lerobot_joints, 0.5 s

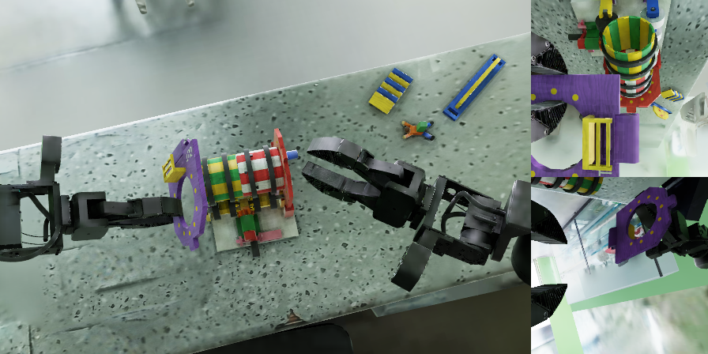R joints -55 -99 74 -139 -1 -15 -11, 386 -126 334, 58 81 -8, 30 -13 94, 45. L joints -87 71 -96 -102 155 55 4, 372 105 227, 2 -90 -44, 0 -44 90, 31. Camera 148 -13 1018, 31 -5 -95, -17 -99 0
{"right_j1.pos": -55.2, "right_j2.pos": -99.1, "right_j3.pos": 73.6, "right_j4.pos": -139.0, "right_j5.pos": -1.3, "right_j6.pos": -15.2, "right_j7.pos": -11.4, "right_grip.pos": 43, "left_j1.pos": -87.1, "left_j2.pos": 71.3, "left_j3.pos": -95.7, "left_j4.pos": -102.0, "left_j5.pos": 155.4, "left_j6.pos": 55.5, "left_j7.pos": 4.0, "left_grip.pos": 29}

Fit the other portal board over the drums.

{"right_j1.pos": -54.6, "right_j2.pos": -92.9, "right_j3.pos": 74.5, "right_j4.pos": -139.2, "right_j5.pos": 9.9, "right_j6.pos": -11.8, "right_j7.pos": -19.8, "right_grip.pos": 44, "left_j1.pos": -84.2, "left_j2.pos": 62.8, "left_j3.pos": -94.3, "left_j4.pos": -97.9, "left_j5.pos": 155.5, "left_j6.pos": 51.6, "left_j7.pos": -4.7, "left_grip.pos": 0}
